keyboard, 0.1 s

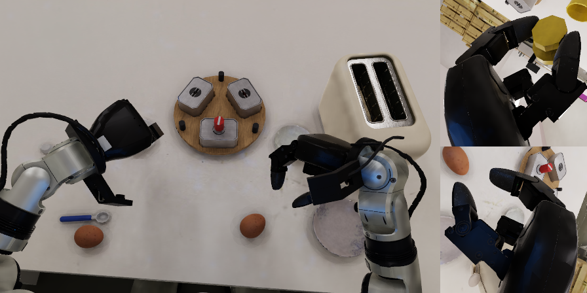R 111 534 186, -41 79 -45, -67 7 74, 31, tips 4 65 131, 3 104 127, -40 44 61. L -161 553 290, -17 90 40, -91 1 -41, 30, tips -3 -68 131, -4 -105 134, -41 -42 56. Camera 677, 0 89 45, 100 0 0

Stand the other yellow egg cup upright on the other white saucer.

R> a7 r1 w3 k1 q2 j1 z18 thumb 0 -1 0 index 0 2 0 L> d8 r1 s6 e2 x30
